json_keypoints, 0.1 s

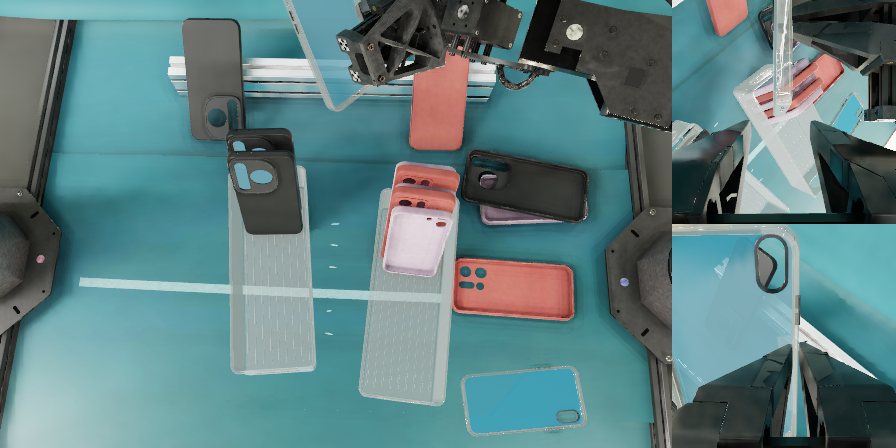R 203 -39 300, 52 61 -59, 69 -71 -12, 2. L 183 64 370, 2 -69 -73, -51 -63 59, 33. Camera -158 -31 790, 28 3 -96, 4 -100 -2
{"right": {"points": [139.6, -111.8, 370.8, 194.9, -30.7, 300.9, 210.2, -46.3, 298.4]}, "left": {"points": [180.6, 146.4, 456.7, 169.6, 47.1, 385.1, 196.3, 80.4, 354.3]}}

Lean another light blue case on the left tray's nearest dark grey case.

{"right": {"points": [135.5, -108.5, 368.6, 189.5, -27.5, 297.7, 203.5, -41.5, 295.3]}, "left": {"points": [176.0, 125.2, 453.4, 165.2, 27.6, 379.5, 193.1, 61.9, 349.4]}}
